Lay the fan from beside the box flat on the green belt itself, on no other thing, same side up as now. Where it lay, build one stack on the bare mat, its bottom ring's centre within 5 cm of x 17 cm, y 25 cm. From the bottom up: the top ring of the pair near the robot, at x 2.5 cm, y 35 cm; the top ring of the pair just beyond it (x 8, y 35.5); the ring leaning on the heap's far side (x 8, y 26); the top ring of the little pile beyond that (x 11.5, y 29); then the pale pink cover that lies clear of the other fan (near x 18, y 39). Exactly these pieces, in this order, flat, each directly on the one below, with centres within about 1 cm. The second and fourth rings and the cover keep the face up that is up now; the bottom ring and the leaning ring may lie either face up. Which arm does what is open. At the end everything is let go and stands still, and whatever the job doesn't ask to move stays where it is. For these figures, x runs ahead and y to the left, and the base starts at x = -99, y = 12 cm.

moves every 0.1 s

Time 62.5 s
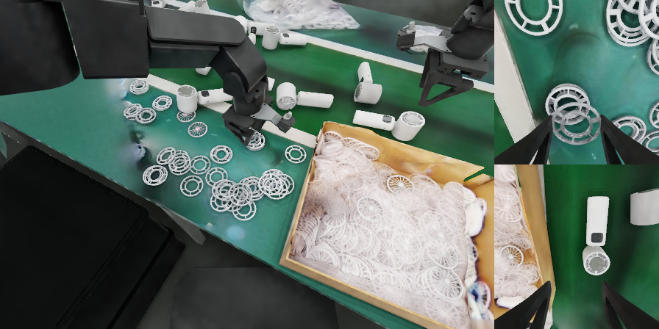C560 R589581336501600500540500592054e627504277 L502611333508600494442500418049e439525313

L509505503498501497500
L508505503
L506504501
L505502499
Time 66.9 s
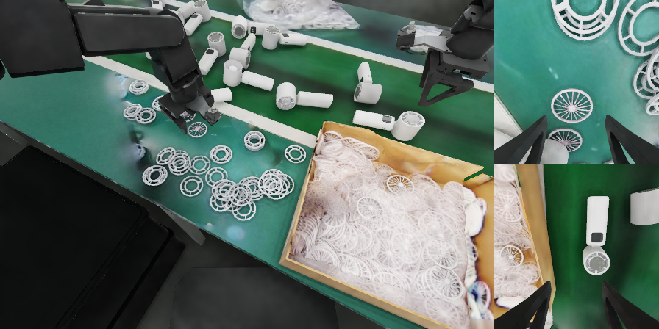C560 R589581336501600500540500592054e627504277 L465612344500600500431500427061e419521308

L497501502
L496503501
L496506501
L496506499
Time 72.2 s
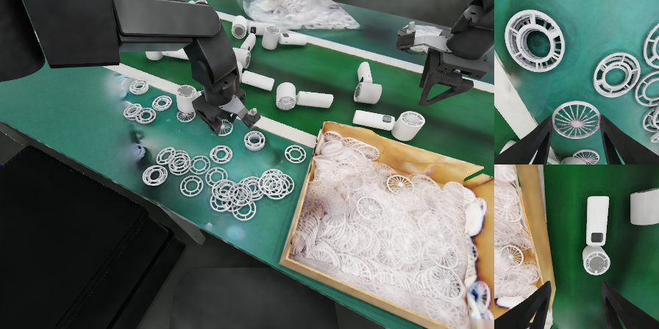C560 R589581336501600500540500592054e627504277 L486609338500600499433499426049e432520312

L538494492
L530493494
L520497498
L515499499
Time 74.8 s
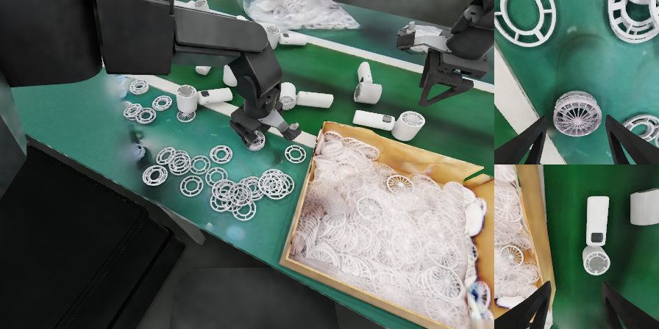C560 R589581336501600500540500592054e627504277 L504613334499600500432500427062e447523315

hold
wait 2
L499493500
L499486500
L497471499
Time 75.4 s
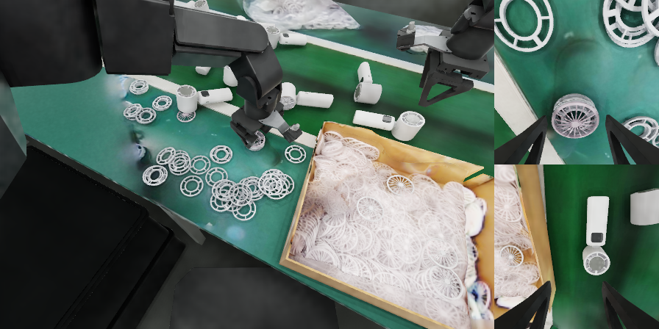C560 R589581336501600500540500592054e627504277 L505611332500600498431498427062e446522314

L492458502
L477456502
L466463497
L461469490
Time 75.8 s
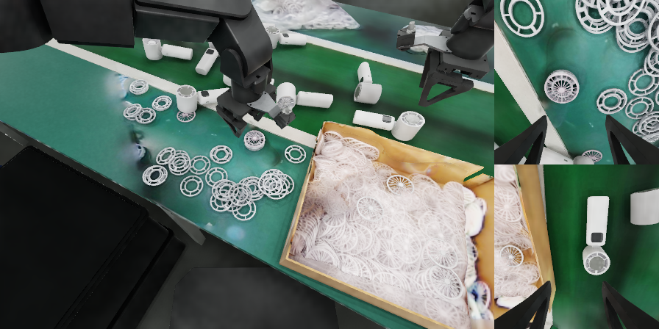C560 R589581336501600500540500592054e627504277 L497598330500600499431499427062e438512313

L461470489
L477479494
L490489498e488495496
L498495500e497501499
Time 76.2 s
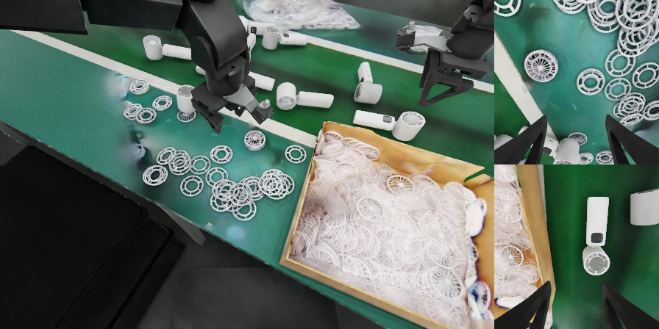C560 R589581336501600500540500592054e627504277 L489593329499600501431500427062e429507310

L502496498
L501498498
L500499498
hold
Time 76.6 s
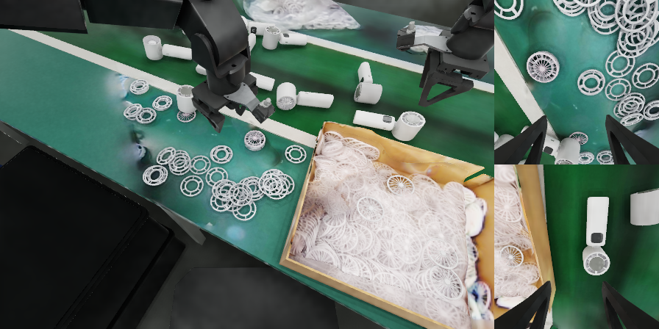C560 R589581336501600500540500592054e627504277 L489592328499600501431500428062e429507310

hold
hold
hold
hold
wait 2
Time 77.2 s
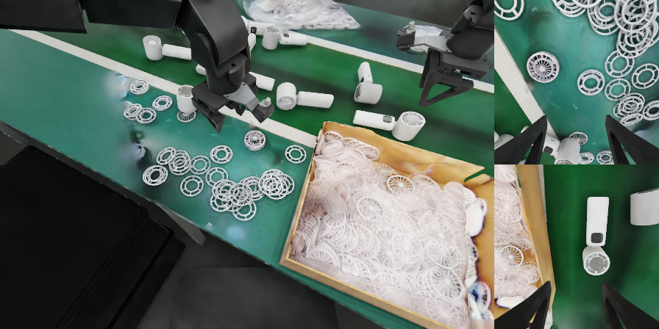C560 R589581336501600500540500592054e627504277 L489592328500600501431500428062e428507310

hold
hold
hold
hold
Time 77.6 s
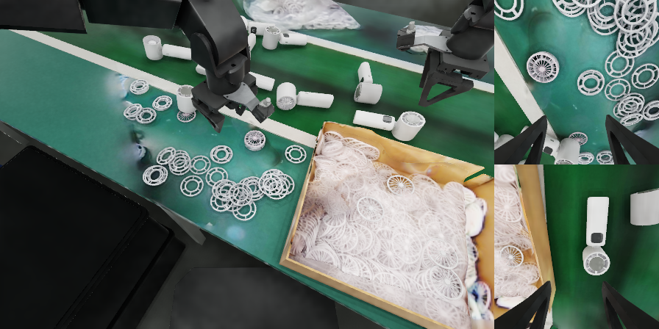C560 R589581336501600500540500592054e627504277 L489592328500600501431500428062e428508310

hold
hold
hold
hold
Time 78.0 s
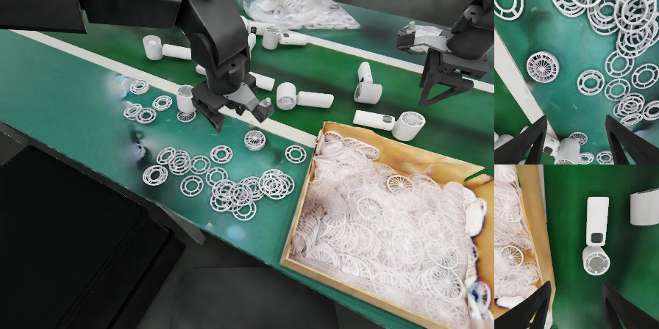C560 R589581336501600500540500592054e627504277 L489592328500600501431500428062e428508310

done
